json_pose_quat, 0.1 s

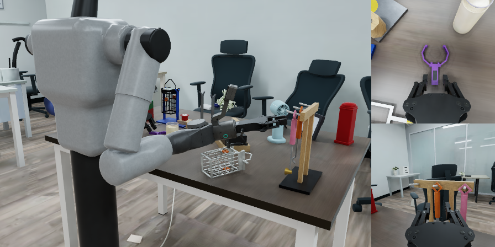R 307 -486 185, 39 -89 22, -91 -41 -2, 32. L 432 144 28, 11 -64 -76, -99 -16 -1, 33. Camera -606 -781 417, 79 56 -26, 58 -81 0
{"right": {"position": [0.307, -0.486, 0.185], "rotation": [0.421, 0.521, -0.346, 0.657], "gripper": 0.032}, "left": {"position": [0.432, 0.144, 0.028], "rotation": [0.221, 0.713, -0.611, 0.263], "gripper": 0.033}}

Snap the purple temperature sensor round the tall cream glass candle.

{"left": {"position": [0.433, 0.142, 0.022], "rotation": [0.222, 0.715, -0.609, 0.263], "gripper": 0.032}}
